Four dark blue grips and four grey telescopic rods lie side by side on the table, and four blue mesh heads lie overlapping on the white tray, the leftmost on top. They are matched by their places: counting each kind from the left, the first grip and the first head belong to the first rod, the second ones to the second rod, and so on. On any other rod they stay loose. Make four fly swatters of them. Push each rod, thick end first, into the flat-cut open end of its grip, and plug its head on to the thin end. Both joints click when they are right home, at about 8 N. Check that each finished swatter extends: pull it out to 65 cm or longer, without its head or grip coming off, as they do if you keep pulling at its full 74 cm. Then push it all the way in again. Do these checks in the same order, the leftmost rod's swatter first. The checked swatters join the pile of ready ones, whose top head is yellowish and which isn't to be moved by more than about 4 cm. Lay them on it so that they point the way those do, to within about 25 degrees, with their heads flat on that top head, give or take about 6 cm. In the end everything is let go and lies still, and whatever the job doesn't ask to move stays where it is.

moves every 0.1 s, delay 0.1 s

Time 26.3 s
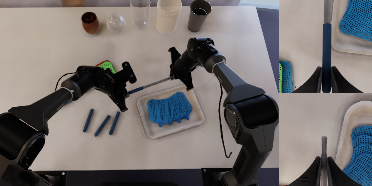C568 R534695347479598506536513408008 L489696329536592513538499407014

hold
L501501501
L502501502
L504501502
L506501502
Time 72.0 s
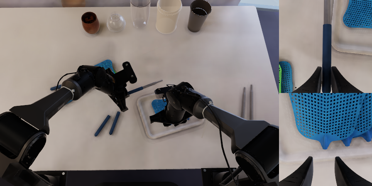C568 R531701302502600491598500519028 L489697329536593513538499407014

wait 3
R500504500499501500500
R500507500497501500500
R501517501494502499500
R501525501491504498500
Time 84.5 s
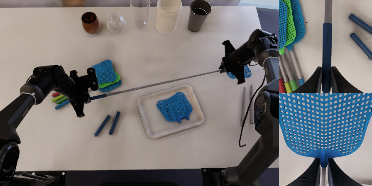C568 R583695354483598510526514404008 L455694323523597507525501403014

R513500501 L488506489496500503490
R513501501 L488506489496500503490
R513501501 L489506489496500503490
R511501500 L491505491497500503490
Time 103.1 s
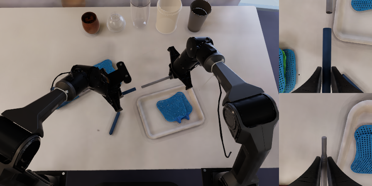C568 R533695348479597506537514408008 L484695328532594513540499408014

L501506498
L501506498
L500504499
L500503500
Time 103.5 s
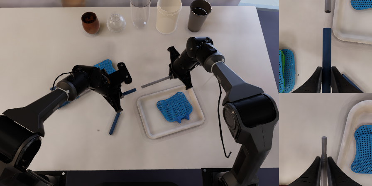C568 R533695348479597506537514408008 L484696327531594512539499408014

hold
hold
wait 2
L503499502
L505498503
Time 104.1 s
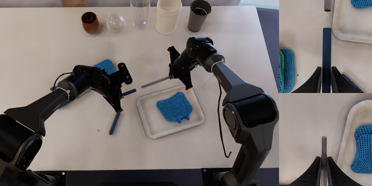C568 R533695348479597506537514408008 L484697327531594512538499408014

L504499502
L504499502
L504500502
L503500501
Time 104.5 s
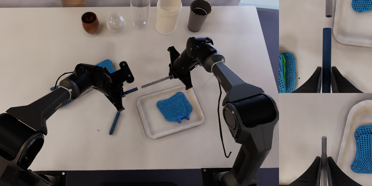C568 R533695348479597506537514408008 L486696329531594512538499408014

hold
hold
hold
L503499500
L506498501
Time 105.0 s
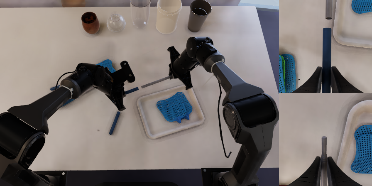C568 R533695348479597506537514408008 L486696329531594512538499408014

L507498502
L507499502
L507500502
L507500502
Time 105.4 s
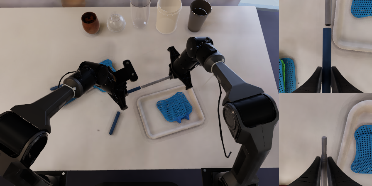C568 R533695348479597506537514408008 L489696330531594512538499408014

L504500501
hold
hold
hold
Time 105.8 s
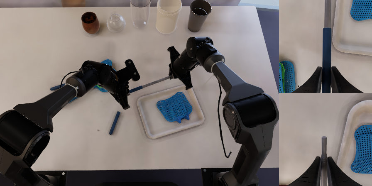C568 R533695348479597506537514408008 L490696330531594512539499408014

L501500500
L503499501
L507500503
L509500504
L515500506
L520499508
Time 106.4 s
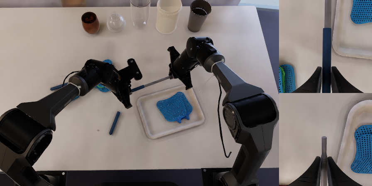C568 R533695348479597506537514408008 L493696331531594512538499408014

L526499510
L529499512
L531499512
L531498513
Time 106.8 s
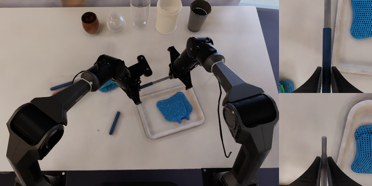C568 R533695348478597506537514408007 L502696335531595512538499408014

L526498510
L519499508
L510499505
L504499502
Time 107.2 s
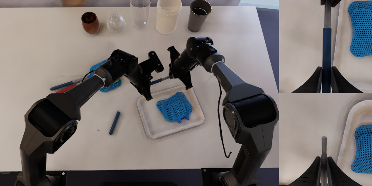C568 R533695348479598506537514408008 L509696338530595511538499408014

L502499502
L502498502
L501498502
L501498502
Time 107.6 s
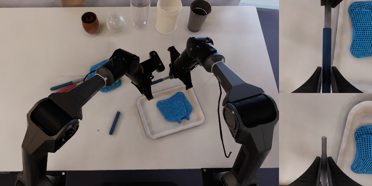C568 R533695348479598506537514408008 L509696338530595511538499408014

L501499501
L501499501
L501499501
L501499501
L501499501
L501499501
hold
R500500500500500500522
R500500500500500500522
R500500500500500500516
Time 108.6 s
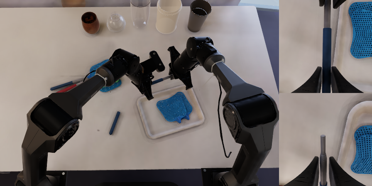C568 R533695348479598506537514408027 L510696339530594512539500408014

hold
L498501498
L498501498
L498501498
R505497503 L495501497
R510494504 L491501495
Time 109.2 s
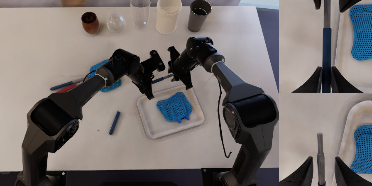C568 R533695348479598506537514408028 L510696339530594513539500408014

R522489504500494500500 L481501492
R532484503501488499500 L474499490
R525489489502476497500 L469498491
R514497475502466496500 L467497492
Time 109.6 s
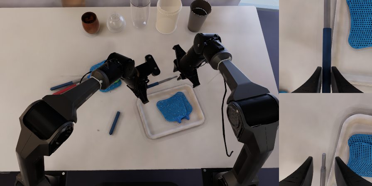C568 R541692348479598504546513412028 L503697334529595510538498408014

R504506464502460495500 L468497491
R500511459501457494500 L469498491
R499512458501457494500 L476498494
R499511460502456494500 L482498497
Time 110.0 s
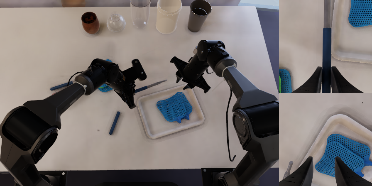C568 R541694334483598495580511441028 L493697330529595510538498408014

R499511462503457494500 L491497500
R500511463504457494500 L496497502
R500512464504457494500 L499497503
R499512465504457495500 L499498503
